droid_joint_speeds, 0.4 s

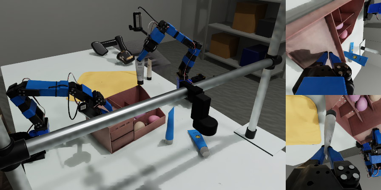R joints 23 -23 -11 88 84, 64 -114 230, 19 55 -81, -89 44 9, 6. L joints 5 -23 34 34 2, -55 60 115, -15 -69 -71, -15 -69 71, 6. Camera -674 271 554, 76 -41 -51, -47 -88 0

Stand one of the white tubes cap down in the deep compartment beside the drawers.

[-0.56, 1.22, -0.82, -0.43, 0.20, 1.00, 0.00, 0.00, 0.00, 0.00, 0.00, 0.95]
